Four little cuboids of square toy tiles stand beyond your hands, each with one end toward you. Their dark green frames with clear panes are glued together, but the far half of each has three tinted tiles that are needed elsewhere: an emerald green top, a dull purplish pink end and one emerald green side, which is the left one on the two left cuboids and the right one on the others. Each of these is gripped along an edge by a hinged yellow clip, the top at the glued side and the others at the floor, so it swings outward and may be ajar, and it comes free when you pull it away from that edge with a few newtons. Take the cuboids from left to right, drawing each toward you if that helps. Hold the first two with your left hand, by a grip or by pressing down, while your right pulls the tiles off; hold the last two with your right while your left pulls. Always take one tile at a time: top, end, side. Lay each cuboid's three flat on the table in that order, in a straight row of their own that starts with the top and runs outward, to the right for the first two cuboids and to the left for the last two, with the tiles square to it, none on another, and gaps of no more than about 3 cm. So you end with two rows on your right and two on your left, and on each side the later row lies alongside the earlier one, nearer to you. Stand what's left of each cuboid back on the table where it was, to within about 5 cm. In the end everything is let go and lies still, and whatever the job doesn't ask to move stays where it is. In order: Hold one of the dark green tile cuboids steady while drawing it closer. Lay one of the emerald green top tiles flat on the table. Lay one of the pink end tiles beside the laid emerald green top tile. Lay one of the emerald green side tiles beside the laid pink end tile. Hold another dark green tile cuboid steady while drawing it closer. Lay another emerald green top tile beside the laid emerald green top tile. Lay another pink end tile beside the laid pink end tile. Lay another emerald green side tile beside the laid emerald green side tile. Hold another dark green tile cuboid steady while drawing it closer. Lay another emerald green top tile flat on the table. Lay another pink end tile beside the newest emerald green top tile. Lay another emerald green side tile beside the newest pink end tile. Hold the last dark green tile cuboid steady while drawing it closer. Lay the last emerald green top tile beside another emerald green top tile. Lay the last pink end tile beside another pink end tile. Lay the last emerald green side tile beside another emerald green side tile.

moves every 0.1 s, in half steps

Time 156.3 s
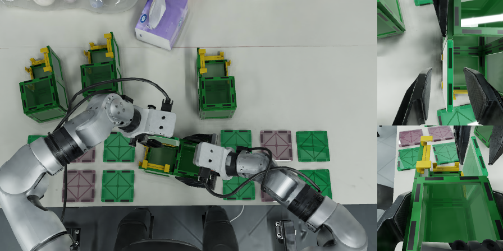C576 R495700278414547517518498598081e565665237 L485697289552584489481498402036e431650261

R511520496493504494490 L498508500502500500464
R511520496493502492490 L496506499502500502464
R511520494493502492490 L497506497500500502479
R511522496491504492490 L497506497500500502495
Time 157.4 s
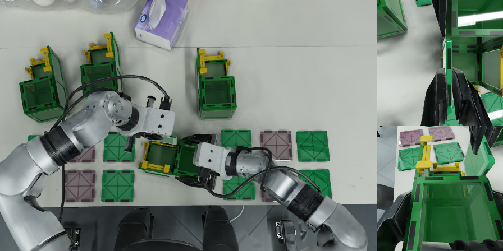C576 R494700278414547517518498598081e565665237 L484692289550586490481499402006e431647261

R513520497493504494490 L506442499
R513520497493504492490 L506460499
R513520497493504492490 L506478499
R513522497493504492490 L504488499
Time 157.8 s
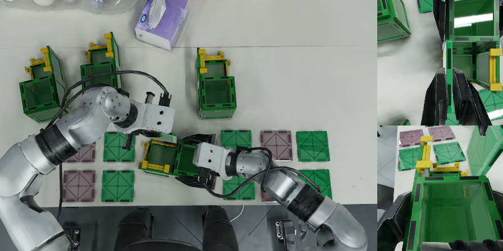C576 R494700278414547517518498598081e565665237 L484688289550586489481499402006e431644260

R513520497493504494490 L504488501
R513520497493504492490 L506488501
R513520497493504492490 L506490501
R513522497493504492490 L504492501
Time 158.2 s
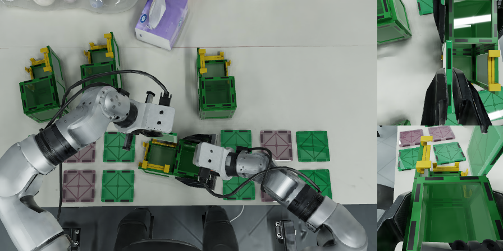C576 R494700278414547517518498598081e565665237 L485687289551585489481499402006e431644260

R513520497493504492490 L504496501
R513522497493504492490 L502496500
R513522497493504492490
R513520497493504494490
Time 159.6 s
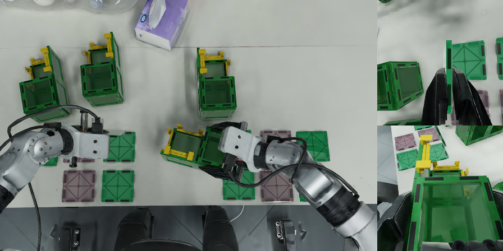C576 R508685282419555522526500596081e571651234 L455692289552580529494538408006e413640236

R580384564504566509490 L439506450536500494495
R587398578504570509490 L444508449534498493495
R599432599506574510490 L447510450530498494495
R610458614507578508490 L445514449528496496495
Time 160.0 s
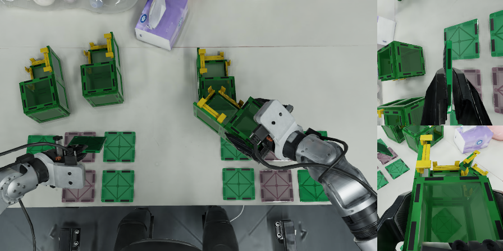C576 R527669296438553558568499574081e572641228 L443693280553568550497560420006e413633225

R612496618507578508490 L436518445521496496495
R614520617507580506490 L428524437515496497495
R611558604505580503490e490564539 L414530426504496499495
R607576593506580501490e483576539 L403534418
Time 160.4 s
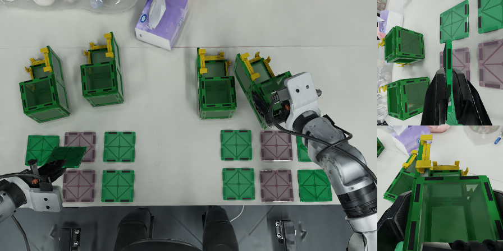C576 R544680313469554579593501536081e571649234 L431695272554560559500570428006e413632224

R592580569508574500490 L407538419494498501495
R582568555513570497490 L413538420491498502495
R560554533513556497490 L425532431491496504495
R544546522511544496490 L434528437491496504495
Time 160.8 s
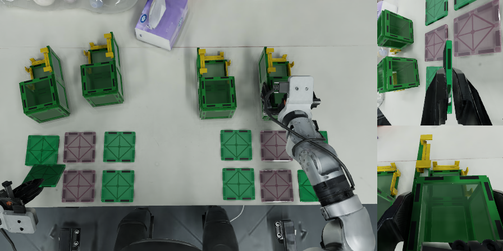C576 R554697319501553585600499499081e567662237 L419700263555559559501571429006e411638226

R532520515509528496490 L451522451491496504495
R522504513509518498490 L462518457491498504495
R517500508506510499490 L472516467491496504495
R511504506506506499490 L482522470489498504495
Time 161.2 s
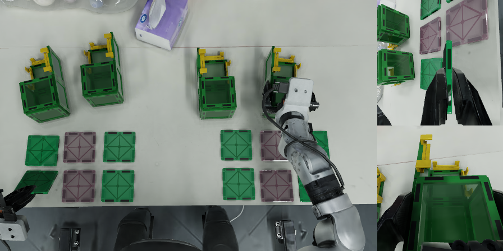C576 R557700320510550586599499489081e565666238 L415701260555558559501571429006e411642227

R507502504 L485518474489496506495
R505500503 L486514472489496506495
R504500501500500500514 L486514470489496504540
R504500501500500500506 L486514470491496504540
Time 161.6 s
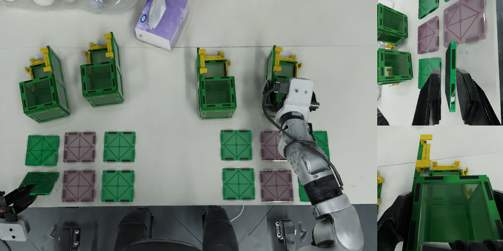C576 R557700321510550586599499489083e565666238 L415702260555559559501570429025e411643227

R504480501 L484516468491496504540
R503456503 L485518466491498504533
R499440504 L487518466489498504519
R499432504 L485518466489498506507
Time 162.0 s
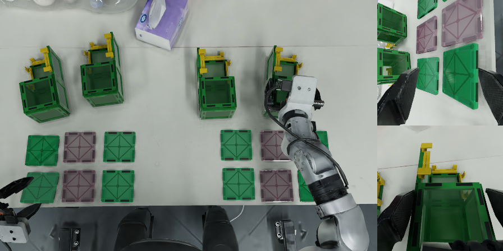C576 R558695320511550586599497489085e566663238 L415703259555558560501571429067e411644227

R499428494 L485516466490498506500
R498424483 L487518464491498504500
R497444487 L484504460489498504500
R493466496 L477488456489496504500
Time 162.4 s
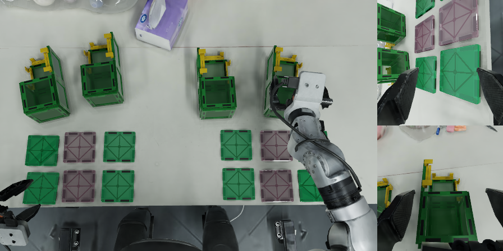C576 R558686318511550586599497489085e568659236 L414704258555558560501571430067e411644227

R497482503 L475472456489496504500
R501484504 L478464458487498503500
R501484504 L483446464487498503500
R501484504 L488434471489498502500
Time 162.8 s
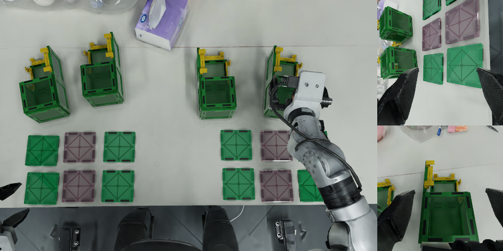C576 R558685318511550586599498489085e568659237 L411694255554559560500571430067e411638225

R502488502 L491458474489498502500
R502494500 L495488474488498499500
Re498508502 L493506476489496502500
Re498510502 L489506477491496504500
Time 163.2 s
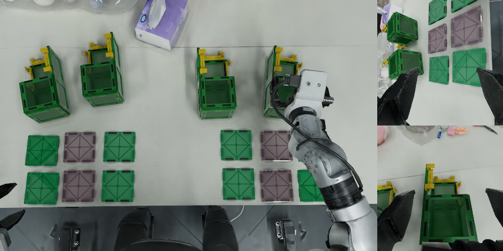C576 R558684319510549586599499489085e568659237 L412690254556559559500570429067e412634224

L488508479491496504500
L487508477491494504500
L488506481493496505500
L494504489
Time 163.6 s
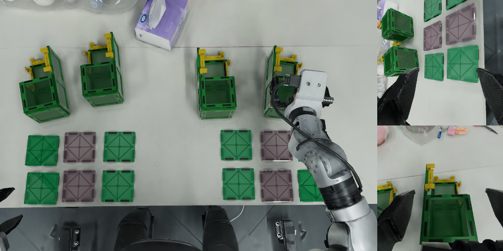C576 R558684319510549586599499489085e568659236 L411690252553562558500568427067e412634224

L498500498
L498500498
hold
hold
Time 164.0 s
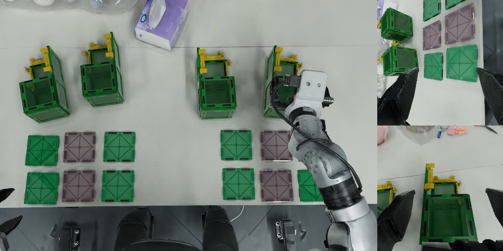C576 R558684318510549586599499489085e568659236 L411690252553562557500568426067e412634224

hold
hold
hold
hold
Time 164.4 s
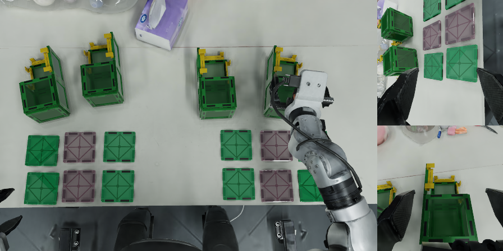C576 R558684318510549586599499489085e568659236 L411690252553562558500568426067e412634224

hold
hold
hold
hold
